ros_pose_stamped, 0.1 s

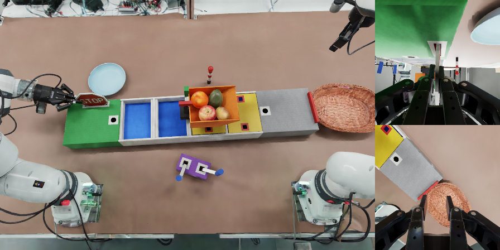R 448 -503 391, 0 0 -100, 77 -64 0, 32. L 375 518 132, -1 -87 -49, 100 1 -4, 5. Camera -80 9 1036, 34 2 -94, -1 -100 -2
right_pose: {position: {x: 0.4477, y: -0.5035, z: 0.3906}, orientation: {x: 0.905, y: 0.426, z: 0.000, w: 0.002}}
right_gripper: {position: 0.0317}
left_pose: {position: {x: 0.3754, y: 0.5182, z: 0.1322}, orientation: {x: 0.600, y: 0.622, z: -0.365, w: 0.347}}
left_gripper: {position: 0.0049}

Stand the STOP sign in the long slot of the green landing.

right_pose: {position: {x: 0.4477, y: -0.5035, z: 0.3905}, orientation: {x: 0.905, y: 0.426, z: -0.001, w: 0.001}}
right_gripper: {position: 0.0324}
left_pose: {position: {x: 0.3755, y: 0.5181, z: 0.1312}, orientation: {x: 0.597, y: 0.624, z: -0.363, w: 0.349}}
left_gripper: {position: 0.0259}
